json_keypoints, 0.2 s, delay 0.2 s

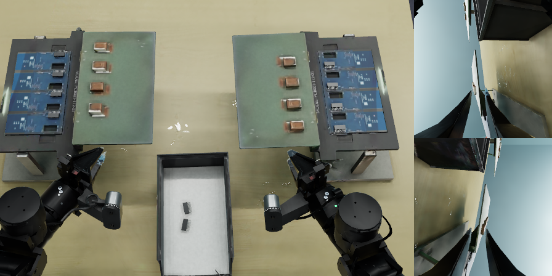R 323 -177 139, 88 42 -24, 21 11 97, 24. L 337 171 138, 84 -49 -25, -20 14 -97, 24. Camera 2 -23 958, 41 0 -91, -2 -100 -1
{"right": {"points": [218.2, -227.3, 166.9, 318.8, -179.3, 117.3, 327.9, -174.3, 160.0]}, "left": {"points": [236.0, 229.3, 167.8, 332.1, 173.9, 116.9, 341.1, 167.8, 159.9]}}

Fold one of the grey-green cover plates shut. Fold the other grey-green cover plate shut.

{"right": {"points": [233.0, -222.4, 166.5, 333.9, -174.6, 117.4, 342.8, -169.6, 159.7]}, "left": {"points": [252.1, 221.3, 167.5, 348.4, 166.0, 117.1, 357.3, 160.0, 159.8]}}
